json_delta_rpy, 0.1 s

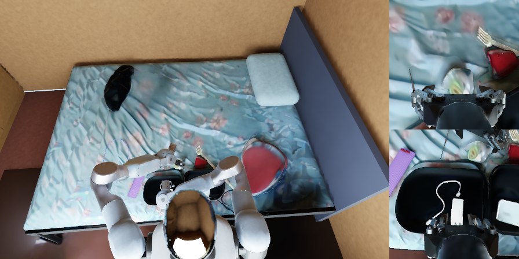R 342 126 65, 34 2 -94, 6 -100 0, 48. L 564 78 47, 31 -16 -94, -46 -89 0, 103. Camera -97 -13 1471, 54 -3 -84, -7 -100 -1

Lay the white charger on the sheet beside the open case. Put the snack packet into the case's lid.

{"right": {"position": {"x": -1.4, "y": 0.1, "z": -1.5}, "grip": 0.46}, "left": {"position": {"x": 0.3, "y": 0.1, "z": -0.7}}}
